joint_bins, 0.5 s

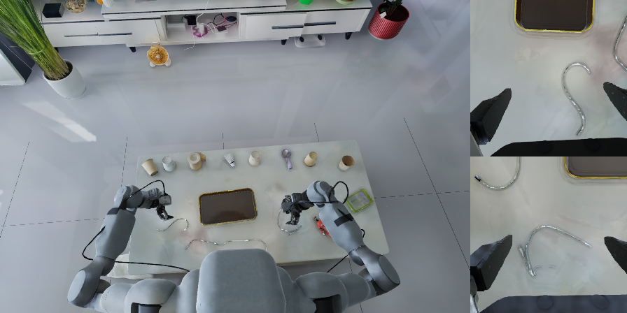R joints -48 35 3 97 -14 -12 -80, 365 -260 152, -3 31 -95, 99 12 1, 100. L joints 49 -37 -9 -88 8 18 75, 415 308 149, 7 -37 -92, -98 -21 1, 100. Camera 41 12 1477, 44 -2 -90, -3 -100 1

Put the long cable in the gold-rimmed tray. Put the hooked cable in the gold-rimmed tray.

149 116 88 145 122 133 132 255 111 141 160 120 128 119 127 255
